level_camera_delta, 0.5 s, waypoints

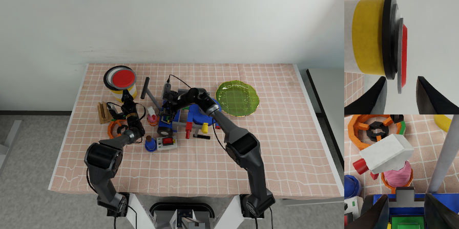R -55 790 443, -63 77 10, 15 0 99, 37. L -241 767 525, -29 4 96, -2 -100 4, 31. Camera 947, -2 88 47, 100 2 0

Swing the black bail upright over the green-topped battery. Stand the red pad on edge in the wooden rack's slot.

R473531502500500500501 L491501537500501500499
